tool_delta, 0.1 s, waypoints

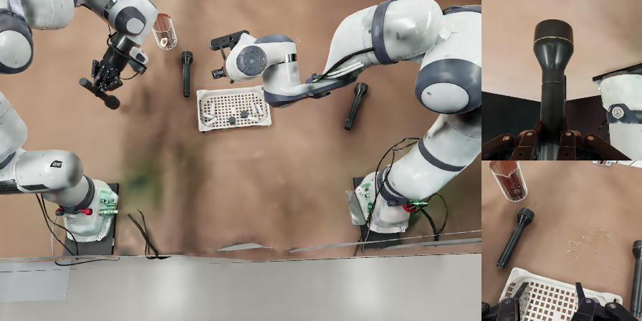R -47 894 620, -19 84 51, 94 1 34, 54. L -513 931 564, -61 48 -63, 72 2 -69, 21. Camera 1112, -1 95 31, 100 1 0

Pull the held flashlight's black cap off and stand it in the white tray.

R507473476497499503499 L513530463474507488479
